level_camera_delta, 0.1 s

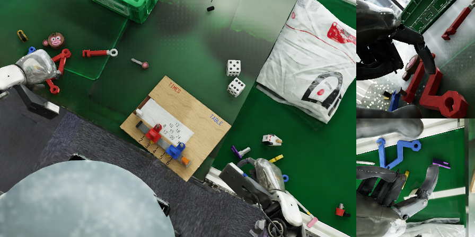R 166 1048 135, -54 83 11, 31 7 95, 36, tips 93 96 104, 39 147 135, 15 103 70, -4 109 76, -20 104 68. L -409 1112 435, -16 96 24, -81 1 -58, 39, tips 96 -102 97, 41 -150 135, 15 -102 70, -3 -112 70, -17 -107 70. Camera 1157, 0 96 27, 100 0 0

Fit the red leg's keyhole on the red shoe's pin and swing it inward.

R526490495498493493505t500500500i500499500m500500500 L500500500500500500497t500500500i500500500
